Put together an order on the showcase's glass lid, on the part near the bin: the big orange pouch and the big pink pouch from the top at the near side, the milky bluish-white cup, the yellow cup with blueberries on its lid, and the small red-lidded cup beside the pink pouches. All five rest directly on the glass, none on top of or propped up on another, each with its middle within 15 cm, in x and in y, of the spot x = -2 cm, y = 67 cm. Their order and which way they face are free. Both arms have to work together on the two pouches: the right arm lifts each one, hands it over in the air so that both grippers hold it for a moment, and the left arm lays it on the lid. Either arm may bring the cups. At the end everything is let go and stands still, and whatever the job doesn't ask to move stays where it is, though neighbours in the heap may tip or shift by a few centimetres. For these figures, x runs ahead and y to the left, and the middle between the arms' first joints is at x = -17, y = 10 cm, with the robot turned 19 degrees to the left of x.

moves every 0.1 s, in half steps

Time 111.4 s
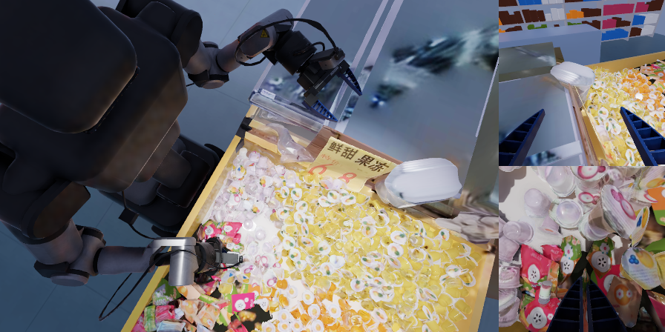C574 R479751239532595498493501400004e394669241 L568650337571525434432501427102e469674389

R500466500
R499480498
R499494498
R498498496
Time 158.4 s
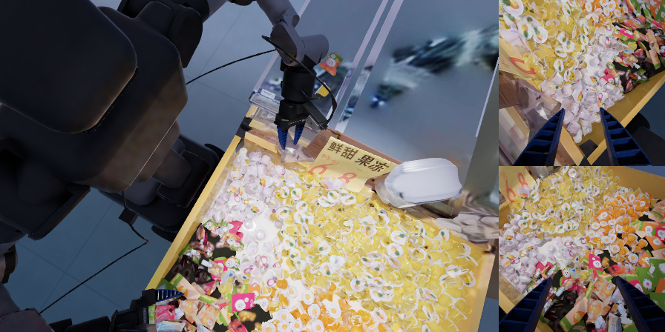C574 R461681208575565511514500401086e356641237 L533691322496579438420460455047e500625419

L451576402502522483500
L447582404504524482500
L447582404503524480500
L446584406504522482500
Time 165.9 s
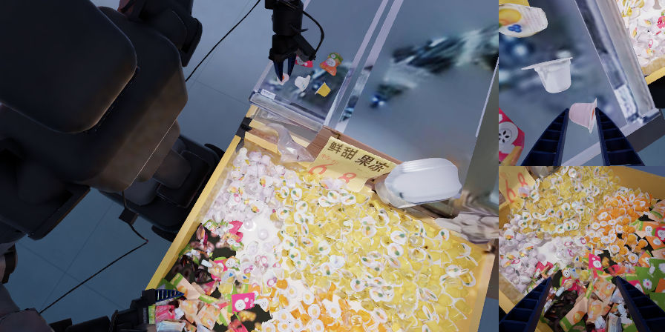C574 R461681208575565511514500401086e356641237 L533693391506592460424478438044e468613435

L505500497501500497522
L505498497
L503498496
hold
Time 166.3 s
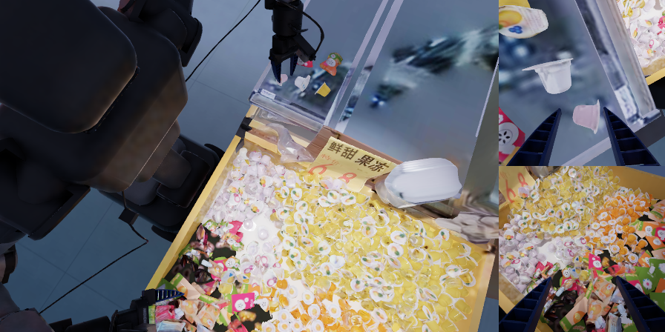C574 R461681208575565511514500401086e356641237 L534693391507592461424479438057e468613435

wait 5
L501468506
L500438513
L521426505496500502500
L536428495493498504500
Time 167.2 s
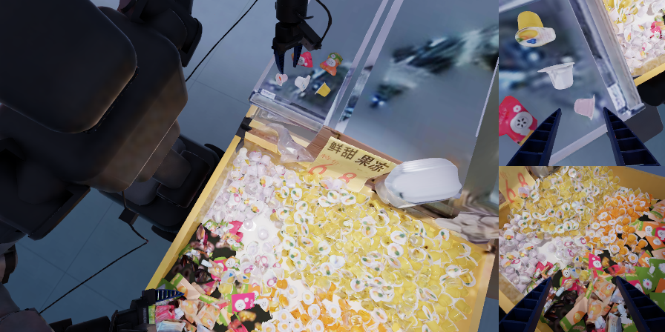C574 R461681208575565511514500401086e356641237 L536681392505591459424477439057e470609434

L565432477490496503500
L582440466488496504500e582444475
L583450461489496506500e588436465
L579460465492494506500
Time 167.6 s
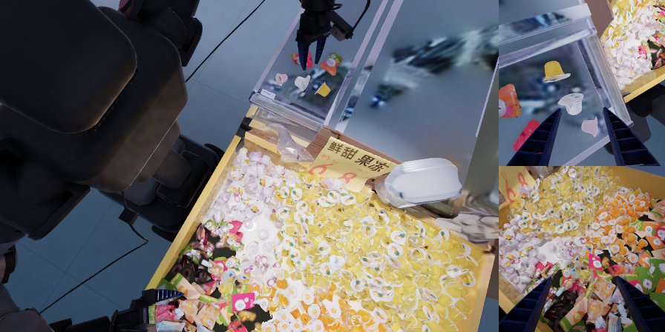C574 R461681208575565511514500401086e356641237 L552669385504588452427470439057e484600430

L544478481
L512494498
L497502504
hold
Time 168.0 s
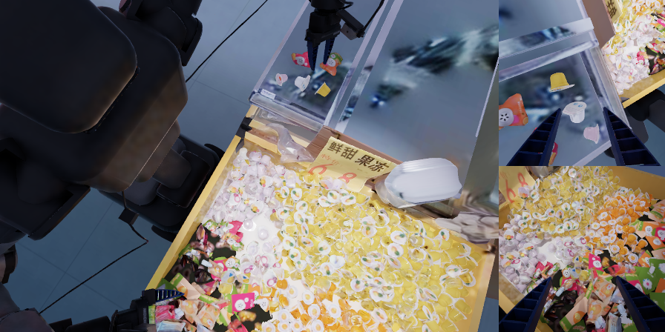C574 R461681208575565511514500401086e356641237 L556667383504587451428469438057e489597427

hold
hold
hold
hold
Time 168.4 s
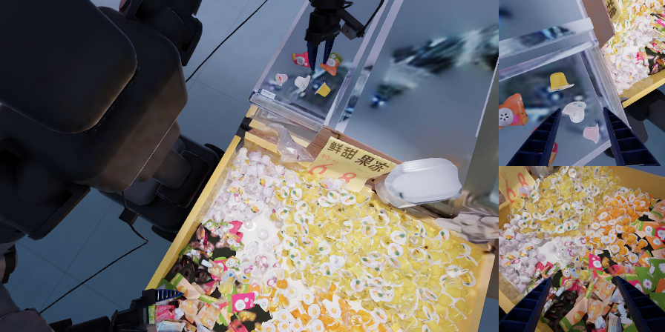C574 R461681208575565511514500401086e356641237 L556667383504587451428469438057e489597427

hold
hold
hold
hold
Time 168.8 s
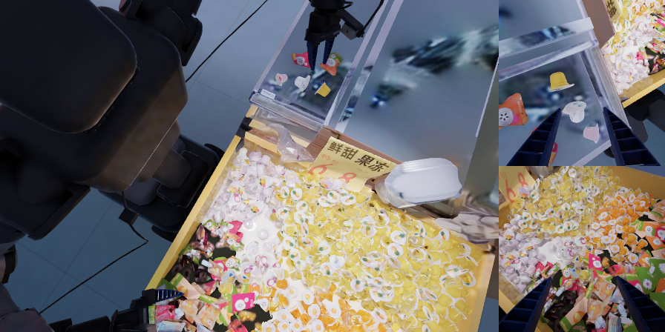C574 R461681208575565511514500401086e356641237 L556667383504587451428468438057e489597427

hold
hold
hold
hold
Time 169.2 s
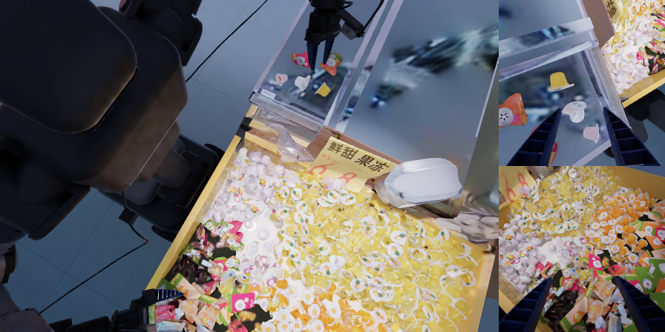C574 R461681208575565511514500401086e356641237 L556667383504587451428468438057e489597427

done
